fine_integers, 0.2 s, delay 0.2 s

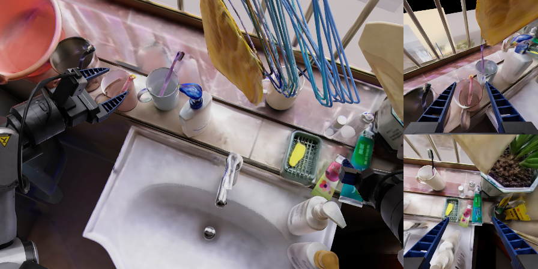R 443 -219 200, 59 8 -81, 16 -99 1, 102. L 436 377 137, 85 -40 -34, -45 -89 -10, 71. Camera 165 34 859, 31 13 -94, 39 -92 0
44338,-21866,19996,-29400,-2471,-9653,10220,43559,37737,13675,23433,-6509,16751,7059

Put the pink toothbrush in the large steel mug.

44338,-21866,19996,-29400,-2471,-9653,10220,44939,37250,12912,23378,-6428,16749,3192
